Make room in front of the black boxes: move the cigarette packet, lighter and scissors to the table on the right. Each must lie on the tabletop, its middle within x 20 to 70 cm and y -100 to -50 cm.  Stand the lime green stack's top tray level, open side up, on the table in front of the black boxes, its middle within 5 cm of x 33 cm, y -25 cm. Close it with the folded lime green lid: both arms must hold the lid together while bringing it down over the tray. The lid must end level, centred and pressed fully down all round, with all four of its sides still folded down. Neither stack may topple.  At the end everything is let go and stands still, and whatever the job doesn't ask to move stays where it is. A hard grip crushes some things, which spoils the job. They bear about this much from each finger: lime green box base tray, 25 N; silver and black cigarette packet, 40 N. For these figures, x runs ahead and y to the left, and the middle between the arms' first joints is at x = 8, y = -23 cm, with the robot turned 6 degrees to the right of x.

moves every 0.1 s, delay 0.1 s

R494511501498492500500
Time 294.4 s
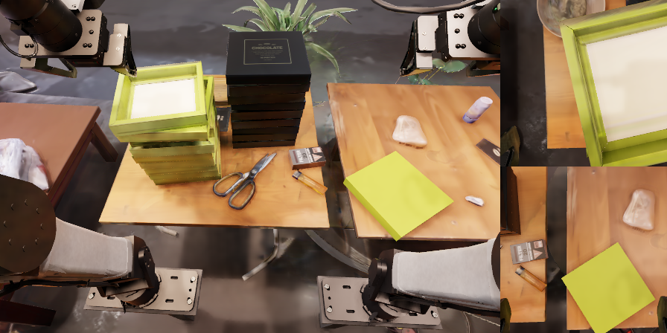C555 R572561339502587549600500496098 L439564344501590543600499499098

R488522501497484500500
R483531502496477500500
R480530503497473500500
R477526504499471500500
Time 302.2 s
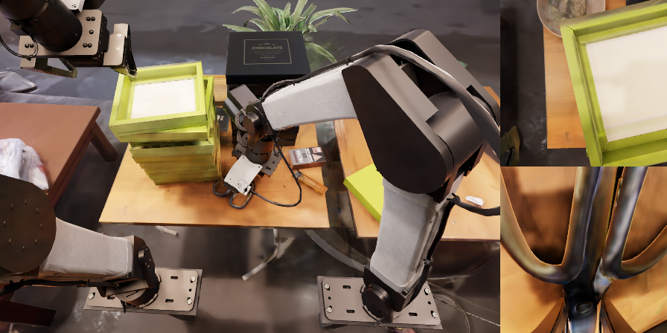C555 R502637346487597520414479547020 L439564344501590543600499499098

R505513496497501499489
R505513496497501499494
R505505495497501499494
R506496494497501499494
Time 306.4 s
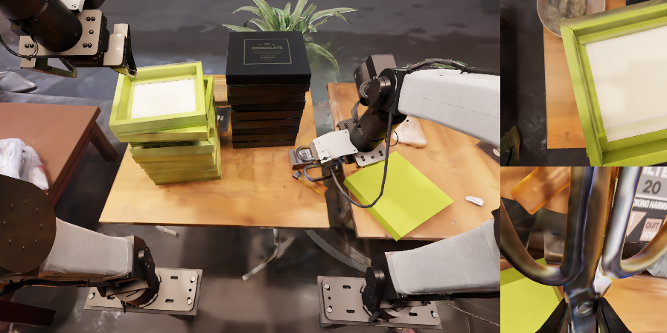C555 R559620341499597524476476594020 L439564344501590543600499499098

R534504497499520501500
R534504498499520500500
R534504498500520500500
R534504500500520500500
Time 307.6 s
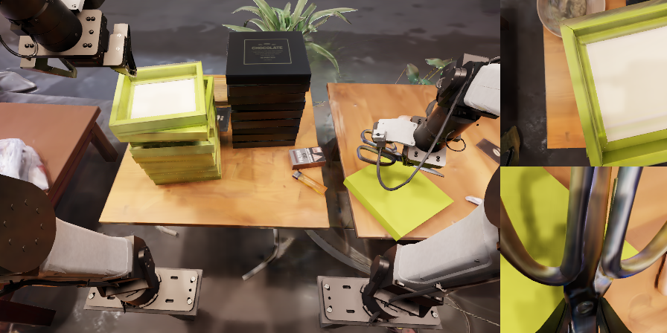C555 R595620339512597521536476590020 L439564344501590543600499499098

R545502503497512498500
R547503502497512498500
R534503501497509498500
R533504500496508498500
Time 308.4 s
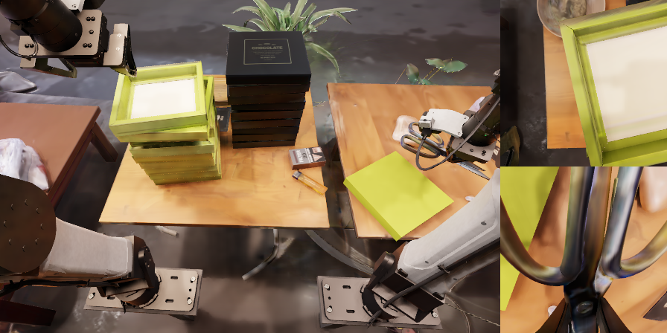C555 R619618340518597517555476580020 L439564344501590543600499499098

R536511498495507499500
R543513499495508499500
R535513497495507499500
R531513498495506499500
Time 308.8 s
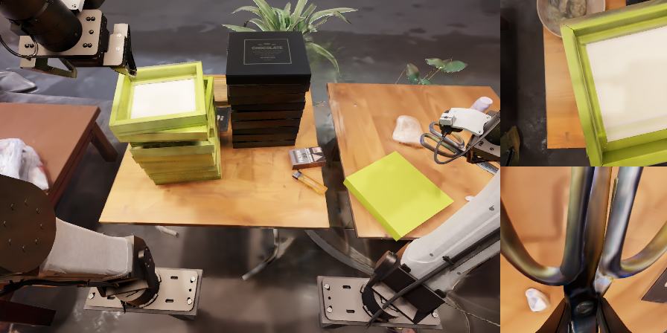C555 R631620340519597513562477575020 L439564344501590543600499499098

R529515499495506500500
R532519499496506500500
R534523497496507500500
R527529496496506499500
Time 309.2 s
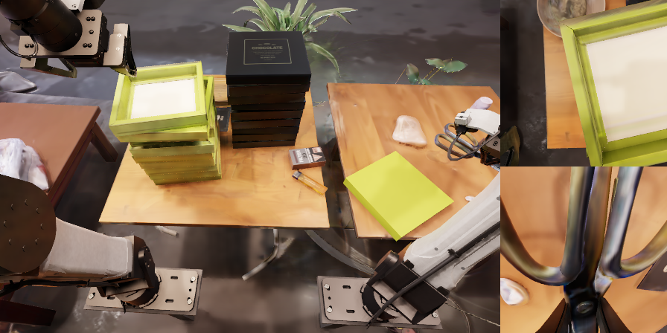C555 R639623340519598510567480572020 L439564344501590543600499499098

R520531499496504499500
R513529501497502499500
R510526502498501498500
R509523502499501498500
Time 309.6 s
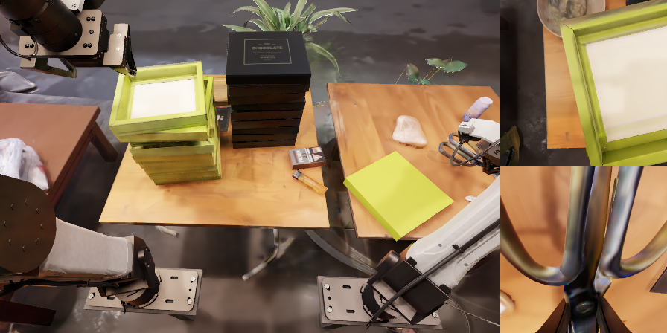C555 R643629339518598507569482570020 L439564344501590543600499499098

R507522501
R504525498
R502525497497501500500
R501525497497500500500
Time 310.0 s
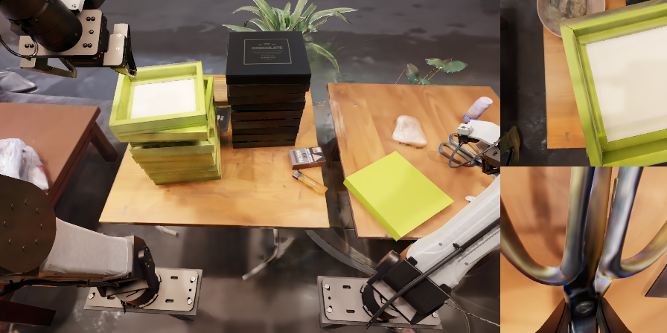C555 R644632340520598509569480569020 L439564344501590543600499499098

R502524497497500499500
R501524497497500500500
R501523497496500500500
R501520497496500500500
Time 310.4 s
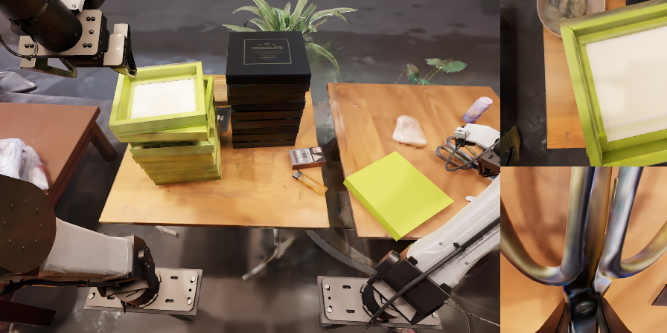C555 R644634340520598509569480569020 L439564344501590543600499499098

R501517496497500500500
R501515497497500499500
R501515497497500500500
R500514496497500500500
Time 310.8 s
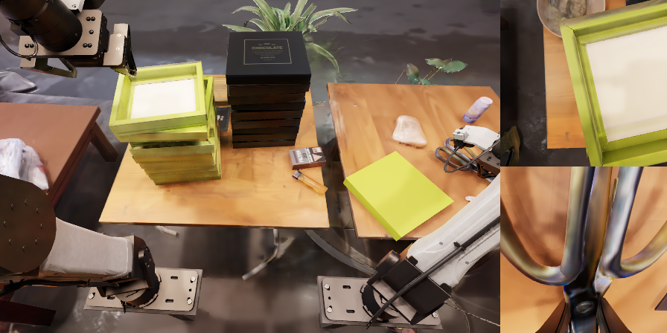C555 R645637340520598507569480569020 L439564344501590543600499499098

R500509497
R499504498
R498504498
R498504499
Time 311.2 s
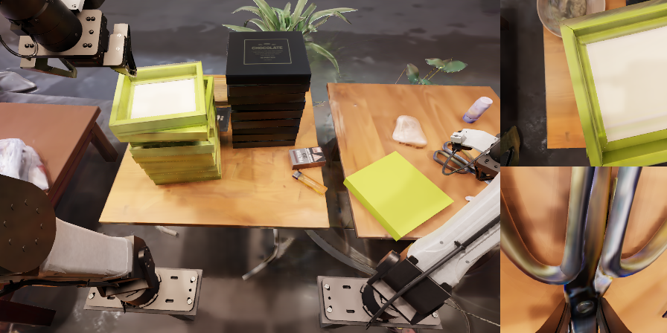C555 R645638340521598507569480569020 L439564344501590543600499499098

R498504499
R498504498
R498504498
R498504498
R498504499
R498504499
R498504499
R498504498499500501523
R498504498499500501523
R497504497499500501515
R492506493497500504500
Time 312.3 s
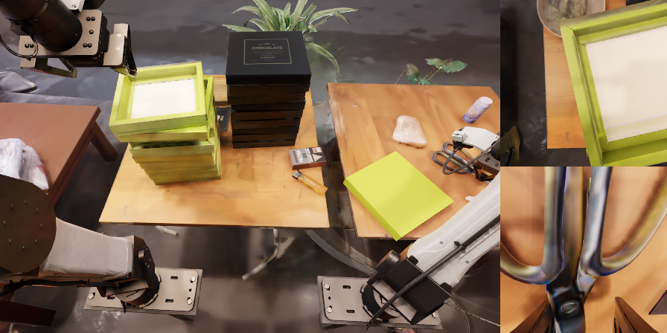C555 R647637342524597510569476569041 L439564344501590543600499499098

R492494493496500504500
R492482493496500504500
R492471493496500504500
R494459496
R496450499
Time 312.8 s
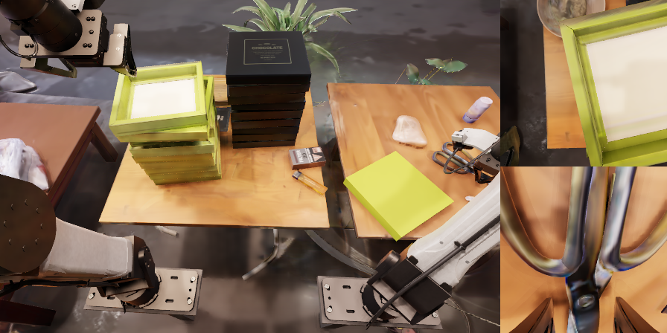C555 R645634339519598504570483570041 L439564344501590543600499499098

R494445500
R483449498504500500500
R474454497505500502500
R465465497506500504500
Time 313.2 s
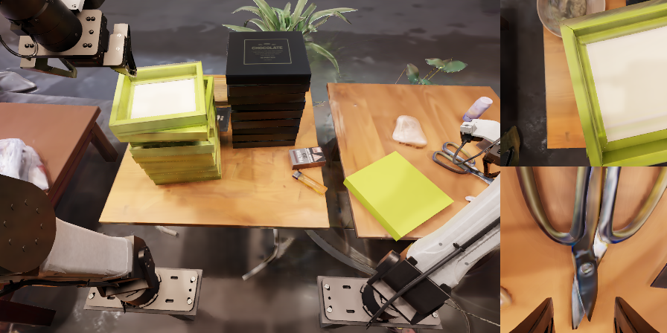C555 R643625338519598505570483569041 L439564344501590543600499499098

R458475498506499506500
R455482499506499507500
R456483500507500507500
R458482501508500507500
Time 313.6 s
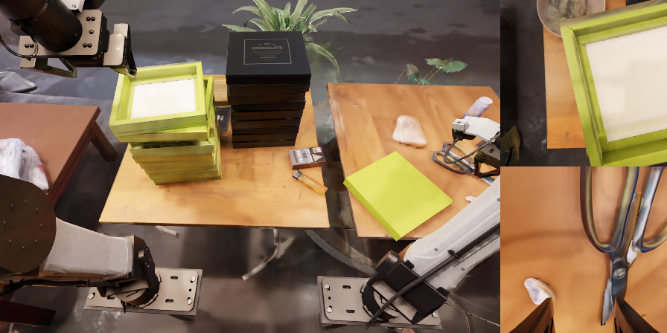C555 R630624335513599506571487569041 L439564344501590543600499499098

R459482502509500506500
R460483503509500506500
R460484504509500506500
R461484505510500506508
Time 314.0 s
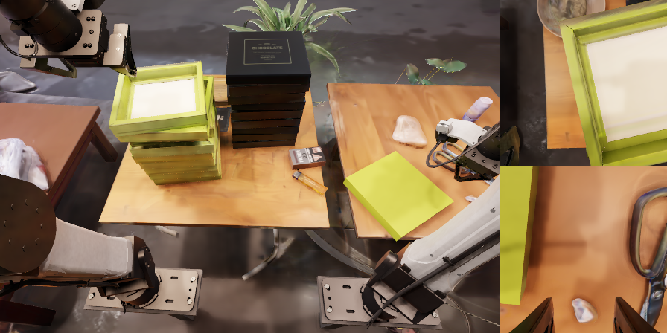C555 R618624333506599509571490569041 L439564344501590543600499499098

R461484505510500506508
R461484505510500506505
R461484505510500506500
R460485505510500506500
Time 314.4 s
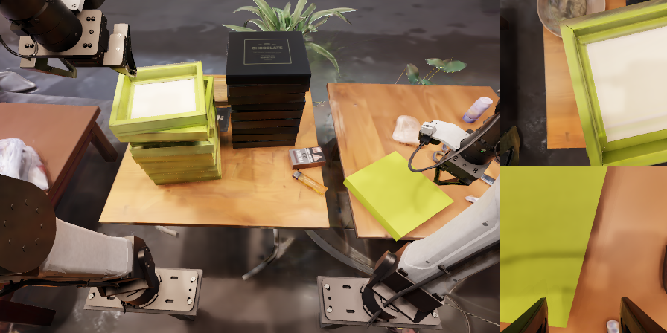C555 R606624331500599513572491569049 L439564344501590543600499499098

R460486504509500507500
R460486505509500507500
R461486505510501507500
R460487504510501507500
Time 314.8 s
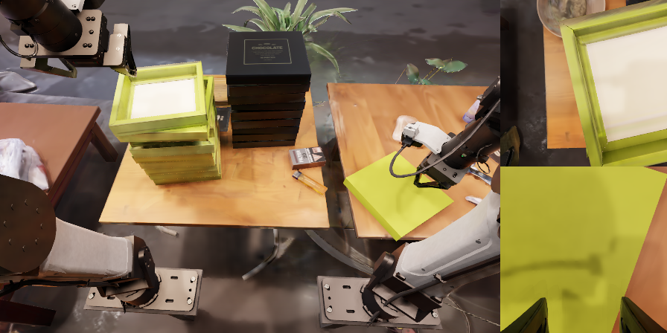C555 R594624330494598516571493570049 L439564344501590543600499499098

R460486503510501508500
R460487504509500508500
R460487504509500508500
R459488504509500508500
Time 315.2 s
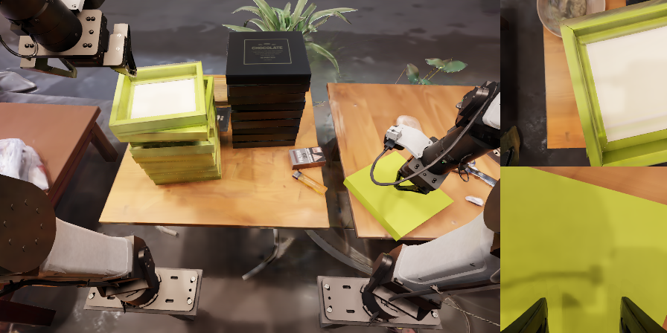C555 R581624328487597521571494570049 L439564344501590543600499499098

R459488503509501509500
R459487504509501509500
R459488504509501509500
R459488504509501509500
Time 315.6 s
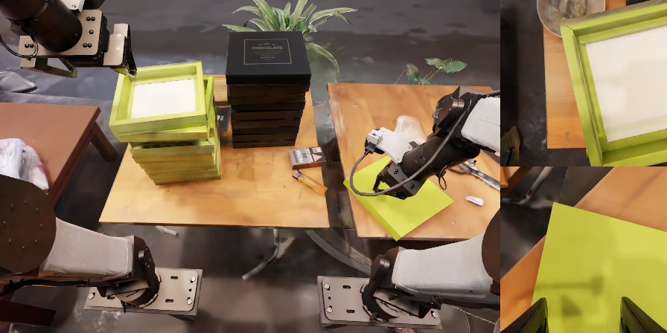C555 R571624326482595523571496571049 L439564344501590543600499499098

R459488503509501509500
R459488503509501510500
R459488504509501510500
R459488505508501510500
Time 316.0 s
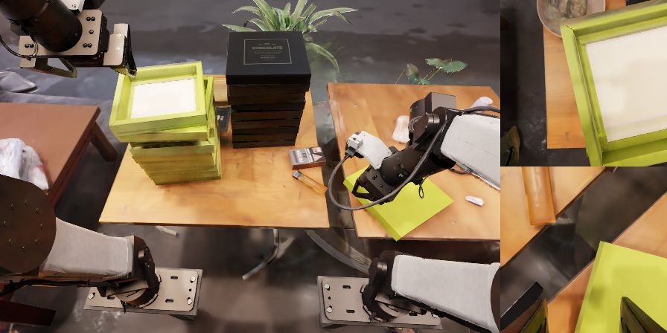C555 R559625324476593527570498572049 L439564344501590543600499499098

R459488506508501510500
R471488508507502509500
R474488510507503508500
R475489512507502508500
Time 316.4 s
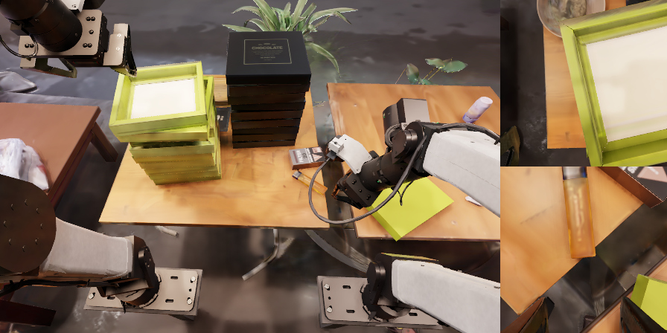C555 R550625324471591529570500571049 L439564344501590543600499499098

R472489512508500507500
R480488511507501506500
R485488515507501506500
R489488517507502505500
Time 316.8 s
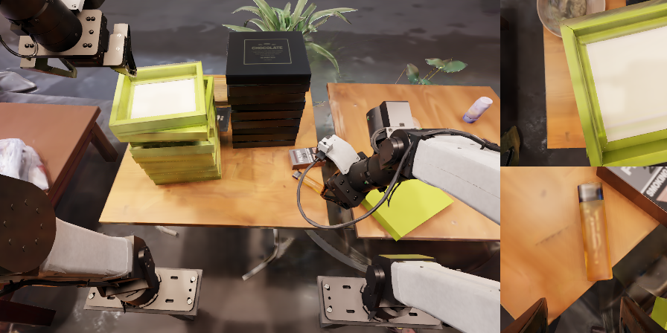C555 R544626325468590530570501571049 L439564344501590543600499499098

R489490517506500504500
R488491516505500504500
R489491517505500504500
R490489518506500503500
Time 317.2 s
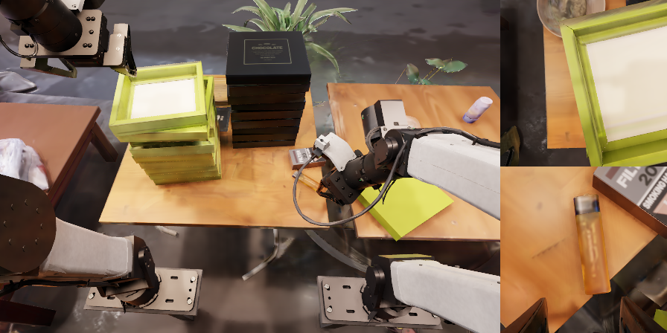C555 R542627327467589530571502571049 L439564344501590543600499499098

R490488519507499503500
R492486517507499503500
R493485516507499503500
R494484514507499503500
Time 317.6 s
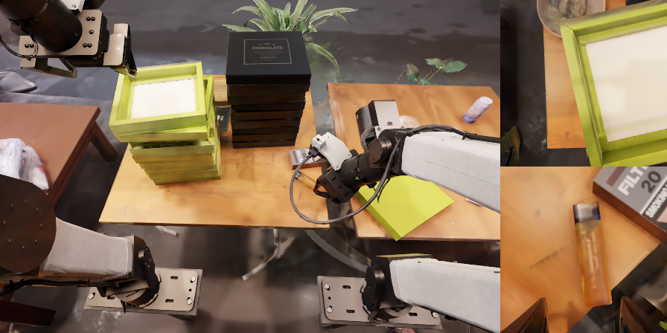C555 R541628328467589531571502571049 L439564344501590543600499499098

R494484513506499503500
R494484512506499502500
R494484512506499502500
R495485511506499502500
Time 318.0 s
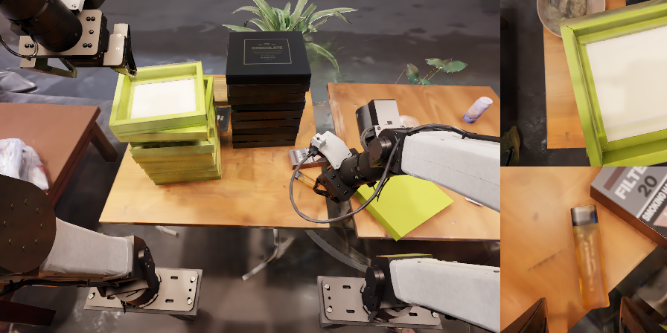C555 R541627330467589532570501571049 L439564344501590543600499499098

R496488508505500502500
R497492504503500502500
R498496502
R498498501
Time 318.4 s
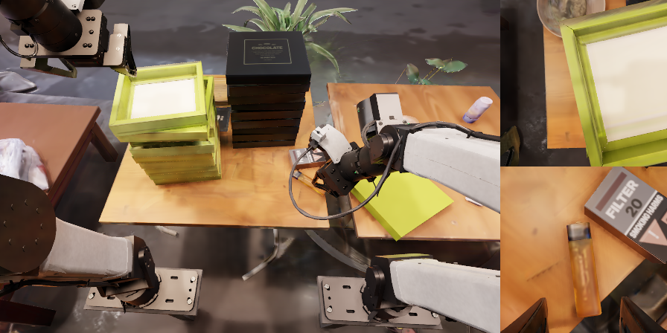C555 R540625332465587535571499571049 L439564344501590543600499499098

hold
hold
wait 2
R496511504500497500500
R492521508500494500500
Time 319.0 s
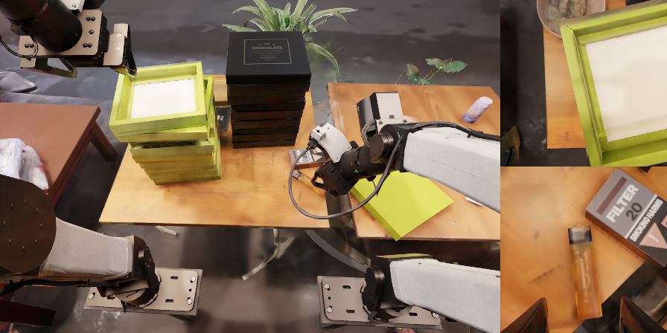C555 R540624332465586536570499571049 L439564344501590543600499499098

R490531510499492500500
R490536509500492499500
R491534507501494499500
R493532504502496500500
